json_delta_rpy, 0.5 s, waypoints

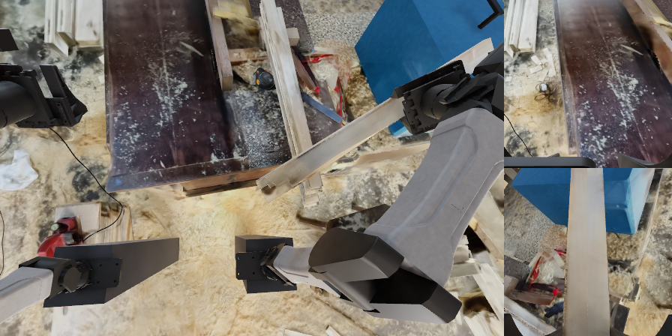R 349 -509 267, 58 -42 -69, -79 -49 -37, 50. L 344 205 223, 76 -4 -65, -2 -100 4, 68. Camera 91 -124 655, 28 -12 -95, -3 -99 11

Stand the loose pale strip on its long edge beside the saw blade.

{"right": {"position": {"x": 35.4, "y": 75.3, "z": 20.4}, "rotation": {"roll": 0.5, "pitch": -6.2, "yaw": 9.3}, "grip": 0.11}, "left": {"position": {"x": 15.0, "y": -59.4, "z": 4.8}, "rotation": {"roll": -6.4, "pitch": 0.1, "yaw": 3.4}, "grip": 0.93}}
